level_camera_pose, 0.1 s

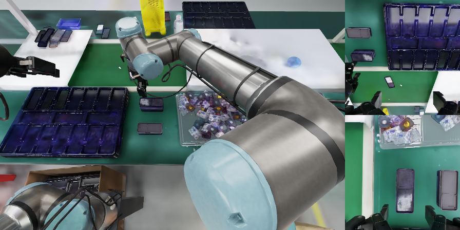R -129 588 439, 0 100 0, -1 0 -100, 66. L -366 326 299, -1 87 49, -100 0 -1, 88. Camera 762, 0 89 46, 100 0 0
R468647360500600500499500400066 L408582325499587549400500499088

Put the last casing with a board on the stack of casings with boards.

hold
